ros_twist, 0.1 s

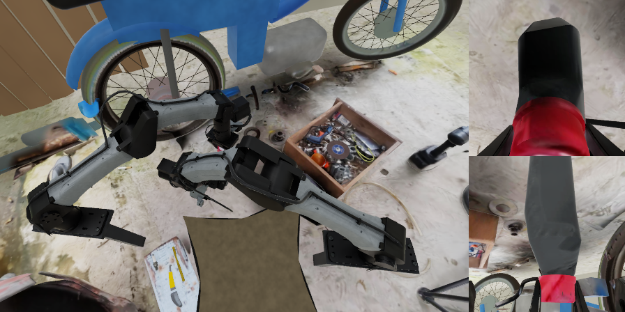R 238 41 332, 58 -18 -80, 31 95 2, 96. L 341 23 316, -4 6 -100, -43 -90 -4, 48. Camera -85 -106 1034, 48 10 -87, 11 -99 -6

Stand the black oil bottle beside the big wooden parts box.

right_twist: {linear: {x: 0.067, y: -0.003, z: -0.121}, angular: {x: 0.02, y: 0.06, z: 0.16}}
right_gripper: {position: 0.098}
left_twist: {linear: {x: 0.000, y: 0.000, z: 0.000}, angular: {x: 0.00, y: 0.00, z: 0.00}}
left_gripper: {position: 0.005}
